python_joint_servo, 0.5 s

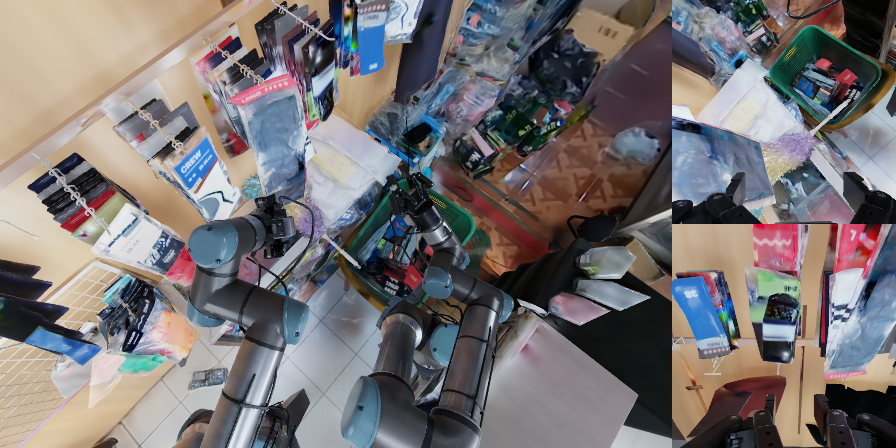R joints 32 -125 147 -86 34 -118, 445 -350 476, 83 23 51, -29 96 3, 40. L joints 43 -96 92 -116 -95 -115, 470 -30 447, 28 -42 -86, -86 29 -42, 88. Camera 139 -9 1252, 31 -16 -94, -47 -88 0
right.servo_j([0.558, -2.190, 2.560, -1.496, 0.599, -2.064])
right.gripper.move(0.040)
left.servo_j([0.749, -1.682, 1.610, -2.028, -1.649, -2.006])
left.gripper.move(0.088)

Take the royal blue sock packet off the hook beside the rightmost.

left.servo_j([0.622, -1.452, 1.216, -2.101, -1.621, -2.613])
